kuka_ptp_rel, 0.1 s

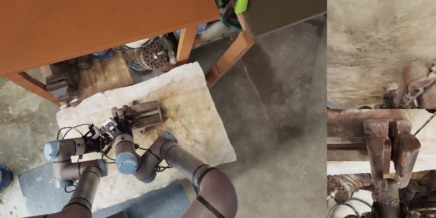R joints 118 -79 131 -186 -115 25, 487 17 187, 76 -9 -64, 12 99 0, 31. L joints 76 -72 136 -162 -139 80, 401 93 80, -9 -76 -64, 99 -11 0, 0. Camera 198 -67 1452, 19 -8 -98, -36 -93 1

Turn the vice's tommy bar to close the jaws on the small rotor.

R: GRIP(0.0)
L: PTP_REL {A1 0.24, A2 1.34, A3 -3.95, A4 2.90, A5 -0.02, A6 0.35}
L: GRIP(0.0)
